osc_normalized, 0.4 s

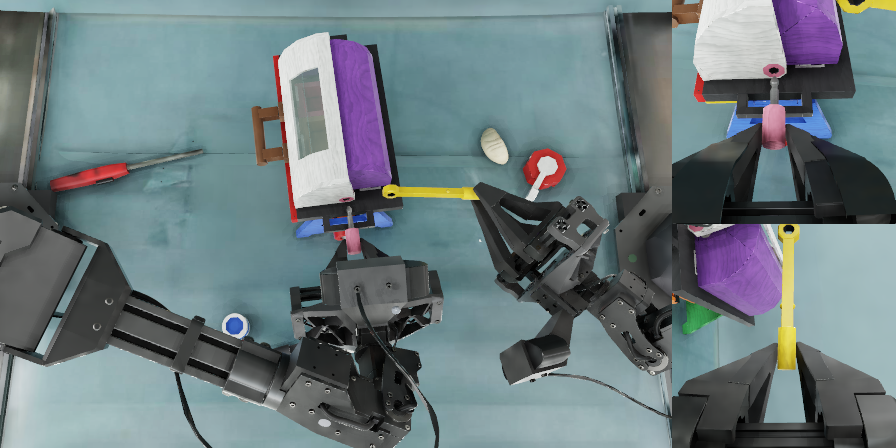R 22 -149 213, 69 73 -5, 18 -9 98, 11. L -14 -18 147, 85 10 -51, 12 -99 0, 14. Camera -155 2 783, 26 0 -97, 1 -100 0

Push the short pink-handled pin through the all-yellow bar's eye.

[0.119, 0.042, -0.187, -0.110, -0.195, 0.121, 1.00, 0.000, 0.000, 0.000, 0.000, 0.000, 0.000, 1.00]
